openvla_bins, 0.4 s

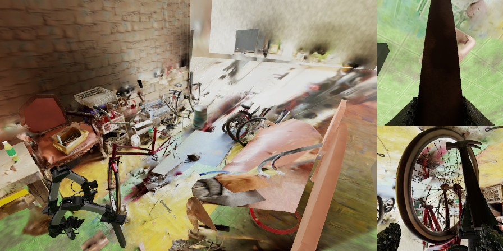R -946 820 1584, 22 17 96, -96 -14 24, 69. L -976 767 1805, 5 95 32, 98 1 -19, 36. Camera 2013, 0 -85 -53

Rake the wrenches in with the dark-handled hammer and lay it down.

127 136 126 137 124 122 185 147 125 96 118 131 131 0
